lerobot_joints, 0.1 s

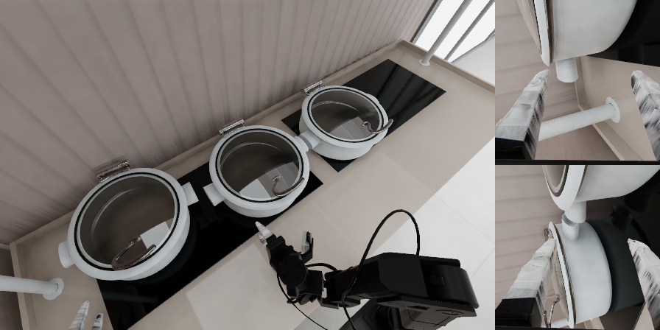R joints 45 106 -34 -55 -46 103, 370 -133 122, 94 -3 -33, -33 1 -94, 66. L joints 11 113 -32 -65 -34 101, 443 322 97, 86 -39 -34, -30 15 -94, 70. Camera 239 2 768, 45 -30 -84, -55 -83 0
{"right_j1.pos": 45.4, "right_j2.pos": 106.2, "right_j3.pos": -33.8, "right_j4.pos": -55.0, "right_j5.pos": -46.1, "right_j6.pos": 103.0, "right_grip.pos": 65, "left_j1.pos": 10.6, "left_j2.pos": 112.7, "left_j3.pos": -32.4, "left_j4.pos": -64.6, "left_j5.pos": -33.7, "left_j6.pos": 101.2, "left_grip.pos": 69}

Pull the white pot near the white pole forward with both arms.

{"right_j1.pos": 48.8, "right_j2.pos": 112.4, "right_j3.pos": -41.2, "right_j4.pos": -54.2, "right_j5.pos": -49.0, "right_j6.pos": 103.2, "right_grip.pos": 66, "left_j1.pos": 14.1, "left_j2.pos": 116.5, "left_j3.pos": -36.5, "left_j4.pos": -64.7, "left_j5.pos": -37.4, "left_j6.pos": 101.1, "left_grip.pos": 70}
